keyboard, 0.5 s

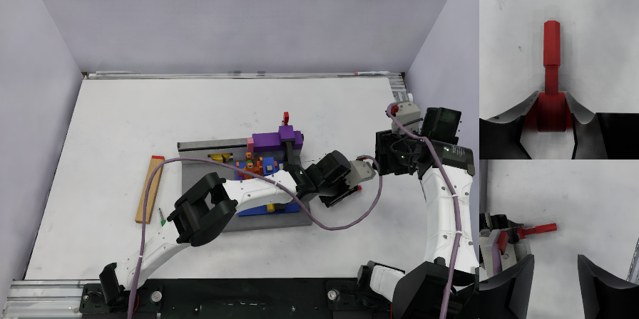R 356 754 449, -14 77 63, 98 1 20, 46. L 278 922 443, 70 66 27, 34 2 -94, 25. Camera 954, 0 86 52, 100 0 0

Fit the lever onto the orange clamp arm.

L> r2 x25
